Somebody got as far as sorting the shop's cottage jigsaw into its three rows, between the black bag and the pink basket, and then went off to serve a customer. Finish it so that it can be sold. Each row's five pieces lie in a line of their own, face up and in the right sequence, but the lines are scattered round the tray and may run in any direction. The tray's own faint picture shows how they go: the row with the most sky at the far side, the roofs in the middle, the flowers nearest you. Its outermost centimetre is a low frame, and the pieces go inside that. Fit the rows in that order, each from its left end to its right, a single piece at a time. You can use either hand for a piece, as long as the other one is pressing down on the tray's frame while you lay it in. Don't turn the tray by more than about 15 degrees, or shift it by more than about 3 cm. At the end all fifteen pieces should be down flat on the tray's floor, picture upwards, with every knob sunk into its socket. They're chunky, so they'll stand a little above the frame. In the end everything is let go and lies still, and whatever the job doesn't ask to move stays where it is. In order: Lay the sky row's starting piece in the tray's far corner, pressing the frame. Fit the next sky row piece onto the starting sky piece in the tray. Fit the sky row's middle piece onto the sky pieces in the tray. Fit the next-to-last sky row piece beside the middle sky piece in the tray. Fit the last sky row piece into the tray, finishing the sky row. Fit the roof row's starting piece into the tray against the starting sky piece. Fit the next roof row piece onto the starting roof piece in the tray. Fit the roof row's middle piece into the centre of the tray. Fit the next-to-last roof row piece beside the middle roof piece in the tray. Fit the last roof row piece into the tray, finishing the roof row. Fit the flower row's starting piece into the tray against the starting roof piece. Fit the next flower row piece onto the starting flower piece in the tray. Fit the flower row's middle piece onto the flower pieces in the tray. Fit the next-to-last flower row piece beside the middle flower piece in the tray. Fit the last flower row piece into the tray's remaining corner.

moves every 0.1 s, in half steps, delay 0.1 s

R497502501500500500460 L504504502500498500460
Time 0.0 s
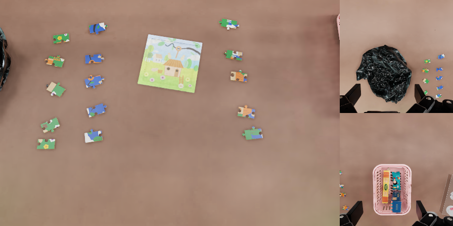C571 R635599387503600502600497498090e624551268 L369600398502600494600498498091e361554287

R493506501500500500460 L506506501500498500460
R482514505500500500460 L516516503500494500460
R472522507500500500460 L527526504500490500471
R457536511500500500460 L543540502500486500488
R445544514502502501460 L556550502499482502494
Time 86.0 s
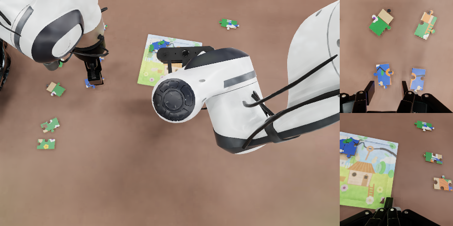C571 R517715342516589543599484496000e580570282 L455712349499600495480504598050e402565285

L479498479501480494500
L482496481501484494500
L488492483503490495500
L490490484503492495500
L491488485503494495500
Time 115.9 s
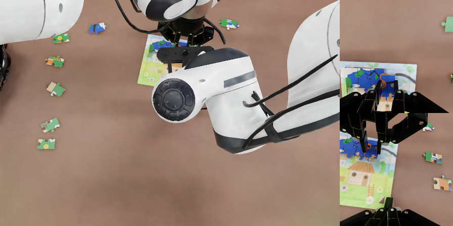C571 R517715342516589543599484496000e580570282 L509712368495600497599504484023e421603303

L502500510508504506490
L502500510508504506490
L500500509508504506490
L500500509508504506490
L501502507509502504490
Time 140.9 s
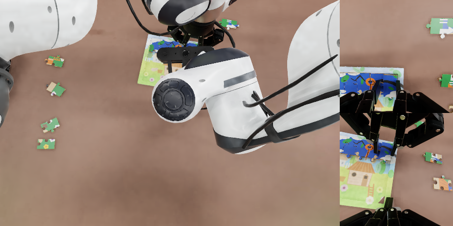C571 R517715342517589543599484496000e580570282 L515714368495600499598505482030e424611303

hold
L502500501
L500502500
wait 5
L500498500500498500514
L500498500500498500509
L500498500500498500509
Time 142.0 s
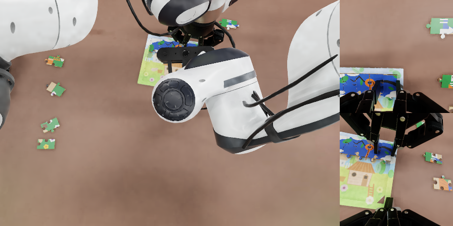C571 R517715342517589543599484496000e580570282 L515714368495600500598505482035e424611303

hold
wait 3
L498492499
L498486499
L498476499
L496468498
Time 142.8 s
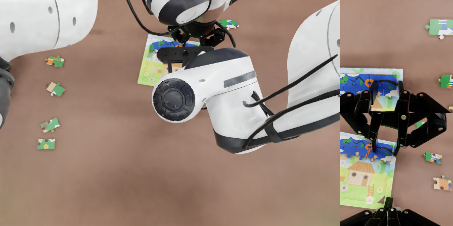C571 R517715342517589543599484496000e580570282 L515714369495600500598505482039e424611303

L495464497
L492460494
L477452492501502503500
L466444489504504500500
L429444483512510499500
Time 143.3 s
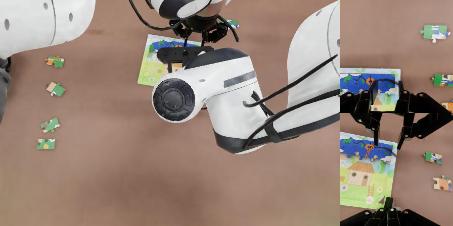C571 R517715342517589543599484496000e580570282 L516708370497600501598504482039e423607302

L395448478518514495500
L349454466520518496500
L312458455520520496500
R500494500 L288464444521520497500
R500486500 L278466437522520495500
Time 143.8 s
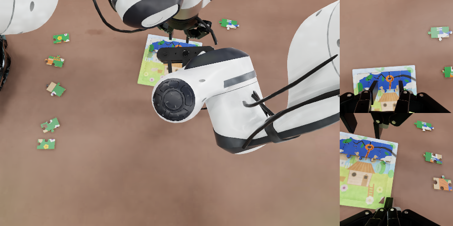C571 R517715342517589543599484496000e580570282 L504702370503599515596501473039e414586298

R500476500 L288470429520520494500
R500464500 L304472423521520492500
R500452500 L339474424521520492500
R497440501 L370476425522516490500
R493432506 L415482426521514488500
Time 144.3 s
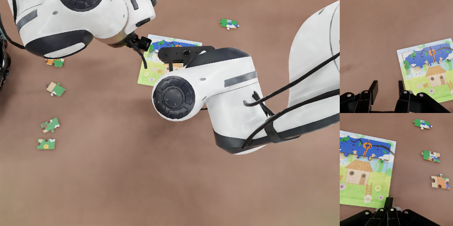C571 R518714341518589542598483495000e580569282 L473699363511595530591502459039e399564287

R491426509 L452486427521514488500
R496418514504508506500 L493494433519514487500
R502412514503520508500 L522500442519514487500
R513414524501540516500 L548512454516510490500
R523420532502554521500 L566526467515508491500
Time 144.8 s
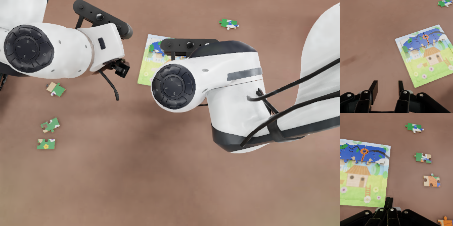C571 R519707341519590539598484488000e584566280 L468698352523588542585502448039e400561276

R538432546502566525500 L576540482515506496500
R548442558501572527500 L577550496514506498500
R556450570501576527500 L563552507511504501500e615608423
R561454579503578528500 L543546516507498499500
R558458589503578528500 L520522524503496497500
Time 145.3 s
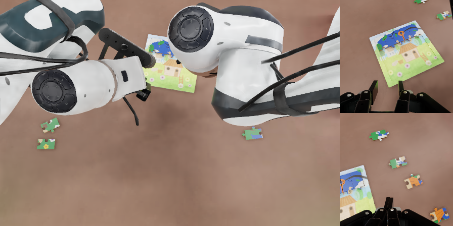C571 R530702349522594525585494448000e590563281 L482706344528585546582504443039e422575258

R551460596503578528500 L506498525503494495500
R537462605504578528500 L498482519501494494500
R527466614504578528500 L495476515499492493500e487482505
R512474618504578528500 L495478511499492493500e484478506
R502486620504578528500 L496480509499492493500
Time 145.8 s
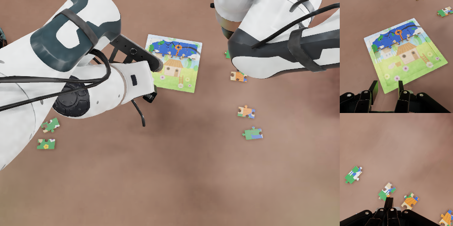C571 R544699363518598511548501412000e596563286 L484710346527584547581506442039e428582256

R488498618504578526500 L494480508499494493500
R480506616504580526500 L489482506498494495500
R470514607503568521500 L487484505497494497500e481476507
R467518601504556520500 L485486504497494497500
R462522588505542513500 L485486504497494497500
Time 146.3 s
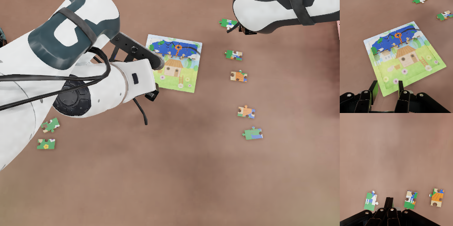C571 R547703378506600502501502400000e597569295 L485709347528584547582505443039e428582256

R461524581506534511500 L486486502497494497500
R462522568507522508500 L486486502497494497500e481474509
R464518558508512506500 L486486502497494497500e481474509
R468504549509506504500 L485484504497494497500
R473488545510504502500 L487482505499496497500
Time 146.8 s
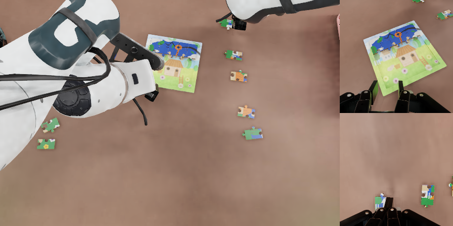C571 R545712384502600499485499401000e594576302 L485710347528584547582505443039e428582256

R474478541510504502500 L487480505500496496500
R477472540510504502500 L489480506500494496500
R479470536510504502500 L487480505500494496500e480472506
R480472535510502502500 L486482502499494497500e480472506
R480472535510502502500 L480484500497494497500
